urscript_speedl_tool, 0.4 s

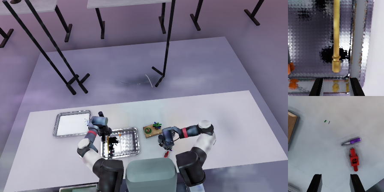R 143 1302 330, 1 100 3, 72 2 -69, 40. L -377 1354 433, 3 98 -17, -99 0 -15, 35. Camera 1422, -2 85 53, 100 2 0

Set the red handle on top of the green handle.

speedl(in_tool([-0.062, 0.105, 0.106, 0.02, -0.02, -0.47]), a=5) # right
rq_move(32) # right
speedl(in_tool([0.000, 0.000, 0.000, 0.00, 0.00, 0.00]), a=5) # left
rq_move(51) # left
